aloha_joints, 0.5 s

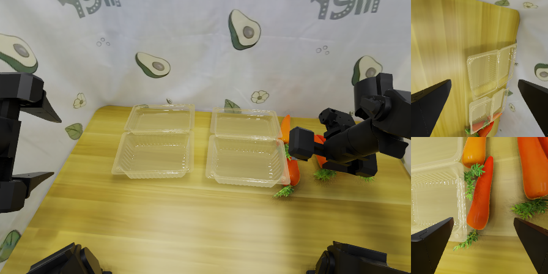R joints -14 71 47 -51 -16 -2, 245 -245 91, 31 20 -93, -15 -96 -25, 78. L joints 33 54 69 -82 22 -57, 181 268 237, 51 -12 -85, 85 -5 52, 86. Camera -48 6 530, 64 0 -76, 0 -100 0
[0.569, 0.936, 1.203, -1.433, 0.384, -1.002, 1.00, -0.250, 1.233, 0.820, -0.896, -0.275, -0.027, 0.91]

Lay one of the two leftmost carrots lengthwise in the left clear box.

[0.569, 0.936, 1.203, -1.433, 0.384, -1.002, 1.00, -0.167, 1.231, 0.769, -0.801, -0.223, 0.154, 0.28]
